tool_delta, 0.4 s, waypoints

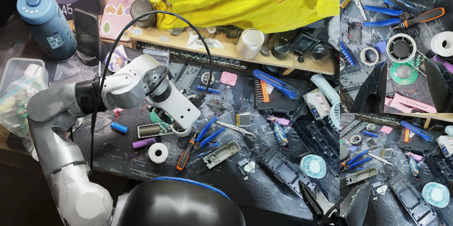R 311 534 3, -17 57 80, 98 6 17, 82. L 15 590 158, 32 93 -20, -69 8 -72, 38. Camera 737, 0 96 26, 100 0 0

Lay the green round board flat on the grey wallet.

R500500500 L432499563493469547499
